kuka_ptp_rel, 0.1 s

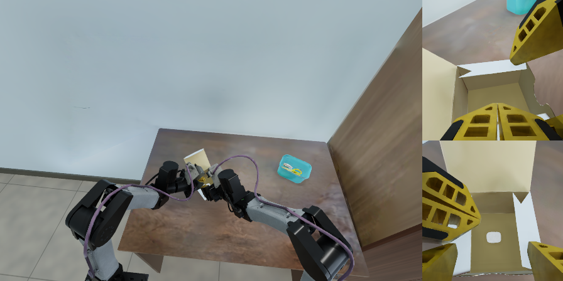R joints 42 105 58 10 1 0, 371 10 82, 61 51 -61, 65 -76 2, 64. L joints -23 107 46 32 32 16, 383 52 75, 48 -77 -42, -85 -52 0, 0. Camera -46 0 864, 64 3 -77, 8 -100 3

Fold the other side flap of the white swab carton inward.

R: PTP_REL {A1 0.03, A2 -0.03, A3 -0.06, A4 0.05, A5 0.04, A6 0.05}
R: GRIP(63.0)
L: PTP_REL {A1 -0.09, A2 0.05, A3 0.05, A4 0.03, A5 -0.07, A6 -0.05}
